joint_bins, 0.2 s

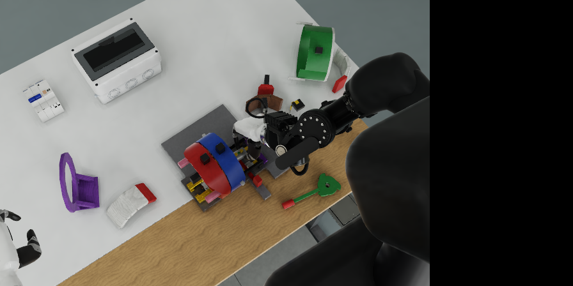R joints 84 -2 -41 75 -12 -33 -32, 412 -70 57, -12 68 -72, 99 6 -11, 22, tips -110 116 151, -124 163 166, -106 114 121, -122 112 104, -143 110 95. L joints -19 80 -31 -99 67 33 -4, 416 408 291, 46 -64 -61, 88 24 42, 25, tips 48 114 186, 51 175 197, 52 125 145, 71 130 131, 93 133 126. Camera 27 244 1173, 36 -22 -91, -52 -85 0

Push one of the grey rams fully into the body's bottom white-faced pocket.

128 124 127 130 127 128 130 0 128 128 128 128 128 128 128 128 128 128 128 128 128 128 128 128 128 128 128 128 128 128 79 128 128 128 128 128 128 128 128 128 128 128 128 128 128 128
